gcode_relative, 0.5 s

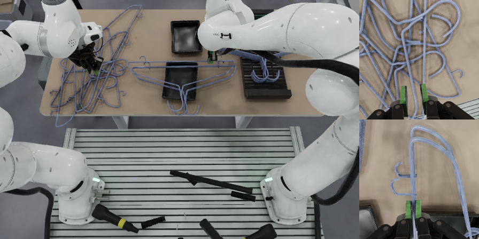R 480 -118 79, -1 0 -100, -100 -1 1, 4. L 413 364 95, 0 -1 -100, -22 -97 1, 20. Camera -192 7 945, 42 0 -91, 0 -100 0

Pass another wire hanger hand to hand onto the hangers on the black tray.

T1 G91 G1 X0.0 Y0.0 Z0.0 A0.0 B0.0 C0.0 S0.0
T2 G91 G1 X-2.1 Y4.1 Z-3.8 A-0.2 B0.4 C5.4 S19.6
